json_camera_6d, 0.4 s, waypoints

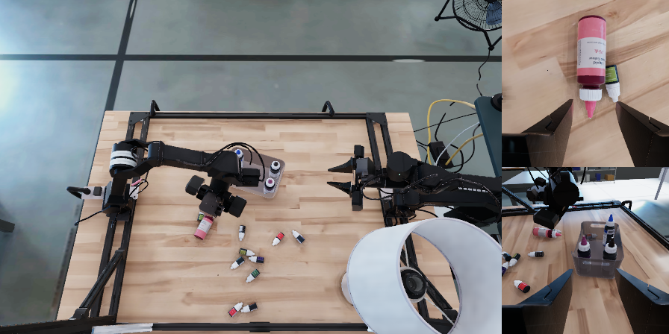R 239 29 884, -93 -2 37, 18 -89 41, 37. L -124 131 970, -26 61 75, -90 -44 4, 38. Camera 1006, 0 -41 -91
{"right": {"position": [0.239, 0.029, 0.884], "rotation": [-0.329, -0.447, -0.832, 0.181, -0.895, 0.409], "gripper": 0.037}, "left": {"position": [-0.124, 0.131, 0.970], "rotation": [-0.352, 0.658, -0.665, -0.898, -0.437, 0.043], "gripper": 0.038}}

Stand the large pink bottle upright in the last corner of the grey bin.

{"right": {"position": [0.239, 0.029, 0.884], "rotation": [-0.328, -0.447, -0.832, 0.181, -0.894, 0.409], "gripper": 0.038}, "left": {"position": [-0.132, 0.152, 1.006], "rotation": [-0.356, 0.650, -0.672, -0.896, -0.442, 0.047], "gripper": 0.036}}
